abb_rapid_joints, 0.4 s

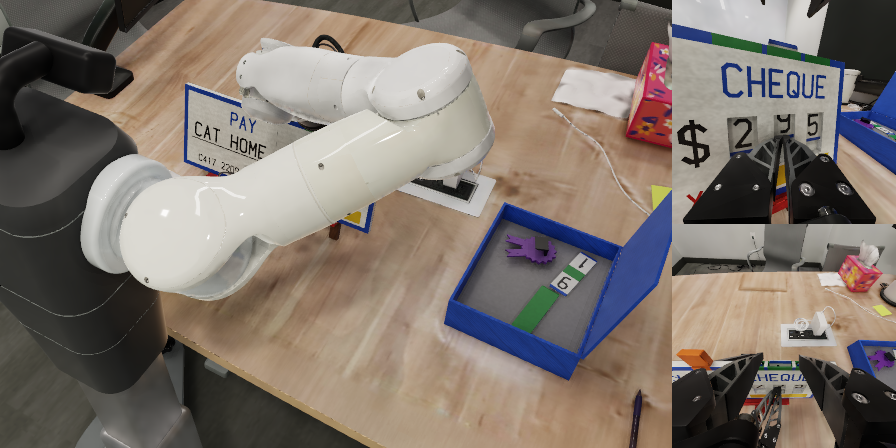R joints -146 47 142 -125 146 -2 -61, 463 -122 257, 68 -1 -73, 0 -100 0, 45. L joints 46 -70 7 -99 -56 -14 63, 436 -118 118, 90 -38 -20, -37 -92 11, 0. Camera -346 -552 1009, 59 31 -74, 47 -88 0
T_ROB_R: MoveAbsJ [-146.1,47.4,142.1,-125.2,145.7,-2.1,-61.0], vmax, fine, tool0;
T_ROB_R: g_MoveTo 44.9;
T_ROB_L: MoveAbsJ [46.0,-69.9,7.4,-98.5,-55.7,-14.5,63.0], vmax, fine, tool0;
T_ROB_L: g_MoveTo 0.0;

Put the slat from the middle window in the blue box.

T_ROB_R: MoveAbsJ [-147.3,48.1,141.7,-123.8,144.8,-2.3,-60.0], vmax, fine, tool0;
T_ROB_R: g_MoveTo 44.8;
T_ROB_L: MoveAbsJ [44.5,-69.2,6.3,-100.8,-56.9,-12.6,63.7], vmax, fine, tool0;
